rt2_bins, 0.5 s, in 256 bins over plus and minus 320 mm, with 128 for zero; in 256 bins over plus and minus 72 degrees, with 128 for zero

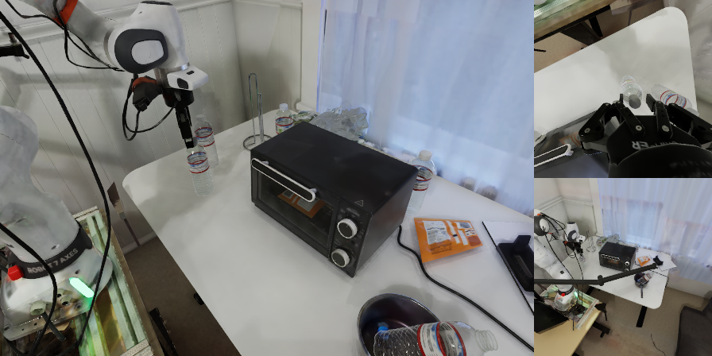R 371 167 199, -2 1 -100, 33 94 1, 54. Camera 153 -582 632, 42 66 -62, 82 -57 -6

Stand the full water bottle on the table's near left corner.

0 128 128 128 128 128 128 255
